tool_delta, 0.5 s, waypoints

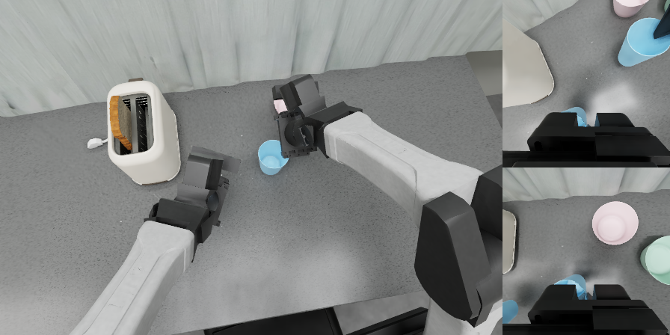R 88 636 251, -18 92 36, 97 12 19, 3. L -104 629 112, 0 91 41, 95 12 -28, 4. Camera 732, 0 95 32, 100 0 0

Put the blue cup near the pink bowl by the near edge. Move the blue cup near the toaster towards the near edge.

R505502488503501500497 L503501492500501499496
